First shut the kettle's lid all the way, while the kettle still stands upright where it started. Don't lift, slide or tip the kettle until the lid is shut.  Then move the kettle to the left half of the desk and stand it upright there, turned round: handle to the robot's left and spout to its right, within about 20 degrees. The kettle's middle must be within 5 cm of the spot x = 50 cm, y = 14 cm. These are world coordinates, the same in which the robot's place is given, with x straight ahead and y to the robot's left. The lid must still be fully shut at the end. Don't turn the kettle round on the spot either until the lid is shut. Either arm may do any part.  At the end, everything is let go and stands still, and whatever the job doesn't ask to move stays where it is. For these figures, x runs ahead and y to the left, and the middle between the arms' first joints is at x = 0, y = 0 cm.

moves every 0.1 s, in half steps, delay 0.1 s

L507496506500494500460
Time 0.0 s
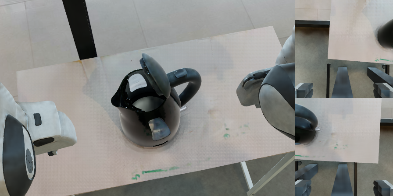C564 R567678334501600500597499525079e595592223 L444678304502600501596498527078e473592192

L514492511500488500460
L535482528500476502460
L551476540498464502460
L568470554496454501481
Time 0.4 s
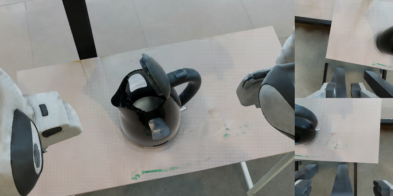C564 R567678334501600500597499525078e595592223 L449676307501600501591498540010e474591194

L574468557496446499500
L575470559498444500500
L575474559498444502500
L575478559498444502500
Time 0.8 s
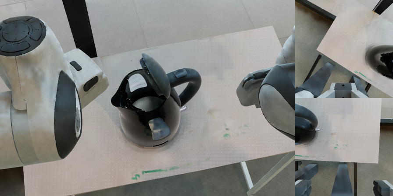C564 R567678334501600500597499525078e595592223 L464669318501600501569499573000e476588202

L577480562498444502500
L577484562500444500500
L577488562498444500500
L580492564498444500500
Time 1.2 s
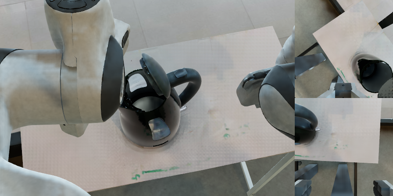C564 R567678334501600500597499525078e595592223 L480666330500600501533499594000e478586213

L582494567498446500500
L585496569500448502500
L585500569500448502500
L589510572500452500500
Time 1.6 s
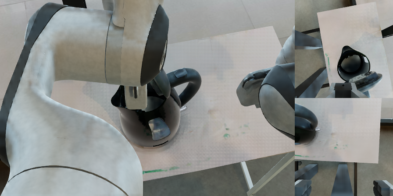C564 R567678334501600500597499525078e595592223 L497664344500600500493500600000e476586229

L590520575498454500500
L578538566498466500500
L564550555500476502500
L536544530500486502500
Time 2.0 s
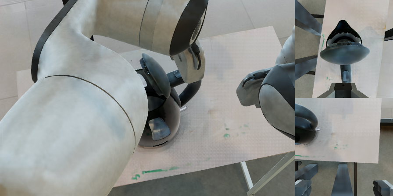C564 R567678334501600500597499525078e595592223 L514670357501600500464501593000e471588248

L521530517502494500500
L505508505
hold
hold
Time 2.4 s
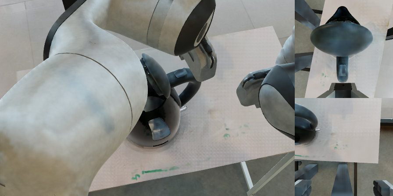C564 R567678334501600500597499525078e595592223 L518675360500600501460500592000e469591255

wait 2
L489504496
L478508489
L458512477
L445512470
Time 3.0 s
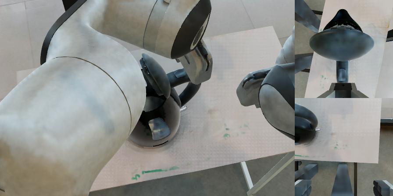C564 R567678334501600500597499525078e595592223 L515677359500600500460500592000e470590253

L437514468
L439518470
L444530474
L446538476
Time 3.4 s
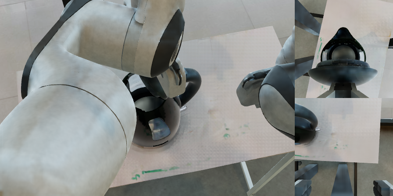C564 R567678334501600500597499525078e595592223 L503680353500600500460500592000e471587245

L455548480
L461552481
L478546489
L489538496
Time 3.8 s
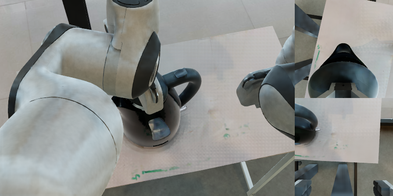C564 R567678334501600500597499525078e595592223 L494688349500600500460500592000e471587243

L500526502
L500520500
L500516500
L500514500
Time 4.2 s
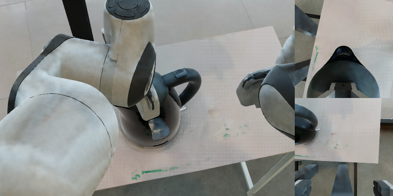C564 R567678334501600500597499525078e595592223 L493694348500600501460500592000e470587245

L500514500
L500514500
L500514500
L500514500
L500514500
L500514500
L500514500
L500514500
L502502500498500500540
L503490503498500500540
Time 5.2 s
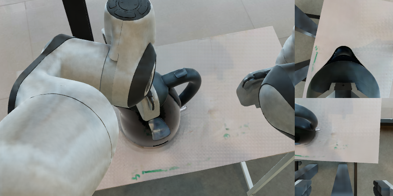C564 R567678334501600500597499525078e595592223 L493694348500600501460499592004e470587245

L522470511498500500540
L541452517500500500537
L566462525498500500520
L575482531498500500510
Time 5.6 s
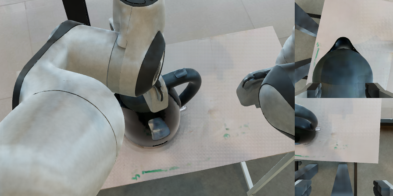C564 R567678334501600500597499525078e595592223 L498688351500600501460499592062e470588246

L578506537
L574514538
L552534525
L534554515
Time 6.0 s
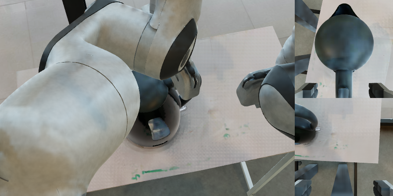C564 R567678334501600500597499525078e595592223 L514689357500600500460500592065e469591256

L510564508
L503558505
L500536502
L502524500
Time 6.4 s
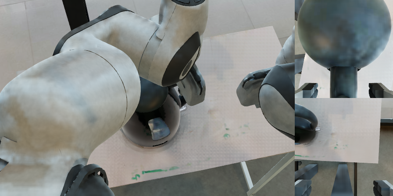C564 R567678334501600500597499525078e595592223 L516700359500600500460501592065e467595264

L502512502
L502506502
hold
hold
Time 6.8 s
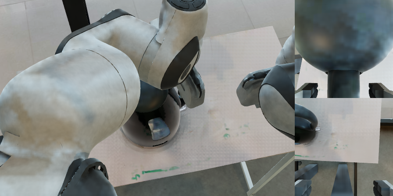C564 R567678334501600500597499525078e595592223 L516702359500600500460500592065e467595265

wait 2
L500500500500500500460
L500500500500500500460
L500500500500500500460
L500500500500500500465
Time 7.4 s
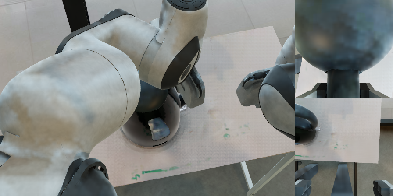C564 R567678334501600500597499525078e595592223 L517702359500600500460500592036e467595265

L500500500500500500465
L500500500500500500465
L500494500
L500486500
L500468500
L500452500
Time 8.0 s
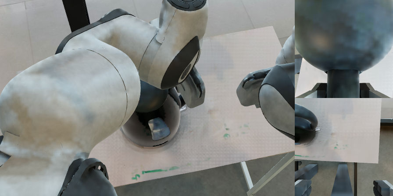C564 R567678334501600500597499525078e595592223 L517702359500600500460500592036e467595265

L500452500
L500466498
L500486500
L498490500
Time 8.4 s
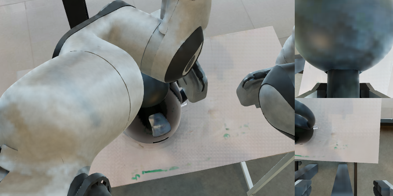C564 R567678334501600500597499525078e595592223 L517695359500600500460500592036e468594262

L500490500
L500492500
L500492500
L500492500
L500492500
L500494500
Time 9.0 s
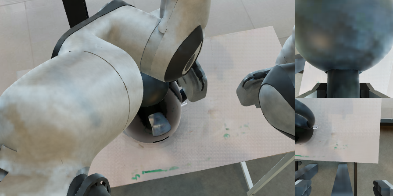C564 R567678334501600500597499525078e595592223 L517695359500600500460500592036e468593262

hold
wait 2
L498500498500506500490
L495500495500514500490
L487500485500530500490
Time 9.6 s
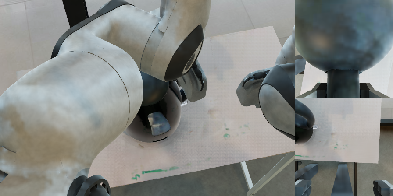C564 R567678334501600500597499525078e595592223 L516694359500600500463500593036e468593261

L482500480500542500490
L473500472502558500490
L468500469502570500490
L458500466500574498490
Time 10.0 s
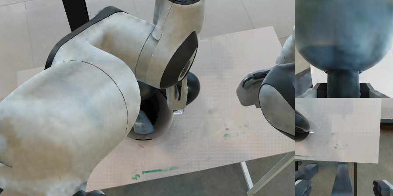C564 R567678334501600500597499525078e595592223 L512694354499600500500500600036e468591256

L454498466500574498490
L449498471500574498490
L447500470502574498490
L442500473500576498490
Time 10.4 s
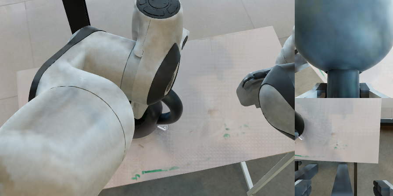C564 R567678334501600500597499525078e595592223 L503694347500600499554501584036e470588247

L440500477502574498490
L434498482502572500490
L434498486502574498490
L433498490500574498490
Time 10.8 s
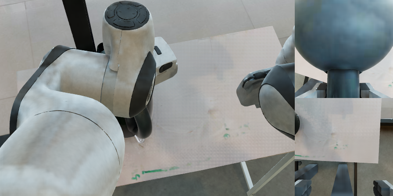C564 R567678334501600500597499525078e595592223 L490694343500600499591501542036e472586240

L430498493500574498490
L431498499502572500490
L430498503502572498490
L430500510502574498490
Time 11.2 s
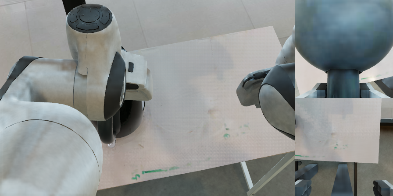C564 R567678334501600500597499525078e595592223 L476694341500600499599500487036e471586238

L430500512502574498490
L435502519502574500490
L436502523500574500490
L439504528500574500490
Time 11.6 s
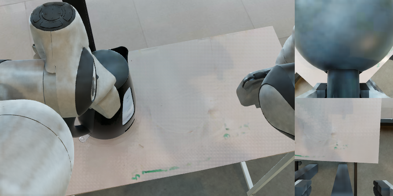C564 R567678334501600500597499525078e595592223 L464694343500600500581500442036e469586239

L441506528500572498490
L453512527500562500490
L464520525500552500490
L480526518500534500490
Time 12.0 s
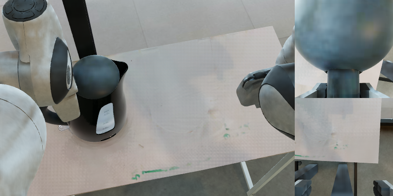C564 R567678334501600500597499525078e595592223 L451696348500600499536499407036e463587245

L487528512502516498490
L493522505502506500490
L498516502
L500514502
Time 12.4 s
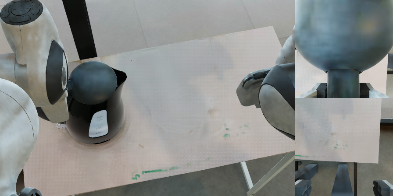C564 R567678334501600500597499525078e595592223 L449701350501600499525499403036e460588249

L500512502
L500510502
L500506500
L500506500
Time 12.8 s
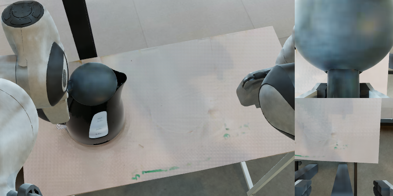C564 R567678334501600500597499525078e595592223 L449702350500600500525500403036e460589250

L500506500
L500506500
L500506500
L500506500
L500506500
L500506500
L500504500500500500540
L500504500500500500540
L500502500500500500540
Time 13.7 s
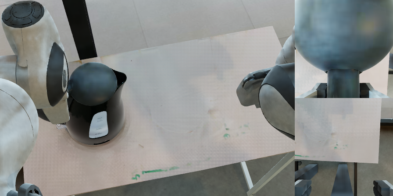C564 R567678334501600500597499525078e595592223 L449702350500600500525500403047e460589250

L500500500500500500520
L500486500
L500474500
L500444498
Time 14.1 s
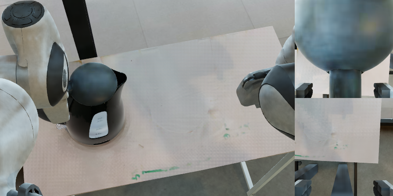C564 R567678334501600500597499525078e595592223 L449701351500600500525500403078e461589249

L501422496
L501410496
L501414496
L500442498
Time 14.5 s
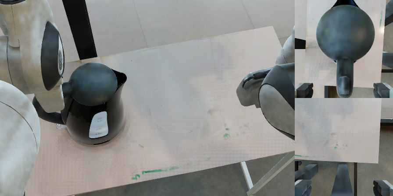C564 R567678334501600500597499525078e595592223 L449686351500600501525501403077e464586242

L500464498
L501488496
L501496496
hold
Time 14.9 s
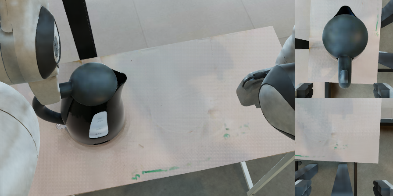C564 R567678334501600500597499525078e595592223 L449679351500600500525500403077e466586239

hold
hold
hold
hold
hold
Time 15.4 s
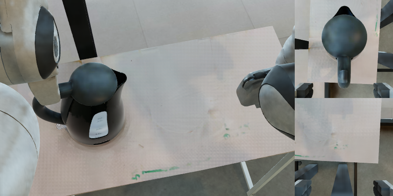C564 R567678334501600500597499525078e595592223 L449679350500600500525500403077e466586239

hold
hold
hold
hold
